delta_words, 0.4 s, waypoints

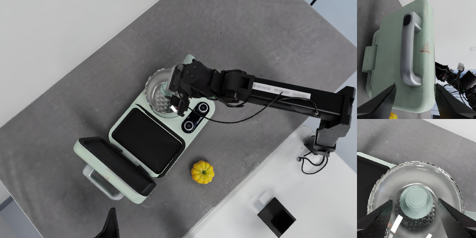R -19 723 222, -65 73 19, 28 0 96, 58. L -172 665 -146, 6 32 95, 21 -93 30, 48. Camera 909, 0 99 17, 100 0 0

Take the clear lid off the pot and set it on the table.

R left 10 down 7 away 3 cw 1 tipleft 1 close 43 L right 61 up 5 near 14 tipnear 16 cw 6 tipleft 7 open 40
